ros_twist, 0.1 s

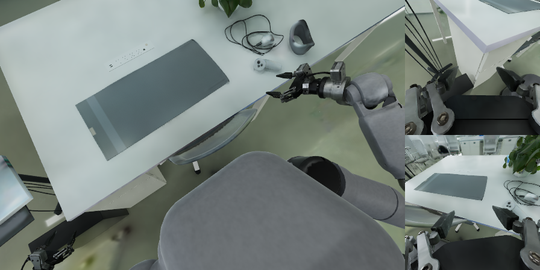R 299 -446 231, 74 33 -58, 40 -92 -1, 88. L 318 572 -29, 67 -50 -55, -55 -83 9, 88. Camera 96 19 915, 26 -17 -95, -56 -83 0

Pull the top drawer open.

right_twist: {linear: {x: 0.000, y: 0.000, z: 0.000}, angular: {x: 0.00, y: 0.00, z: 0.00}}
right_gripper: {position: 0.088}
left_twist: {linear: {x: 0.020, y: -0.149, z: -0.269}, angular: {x: 0.06, y: 0.08, z: -0.34}}
left_gripper: {position: 0.088}
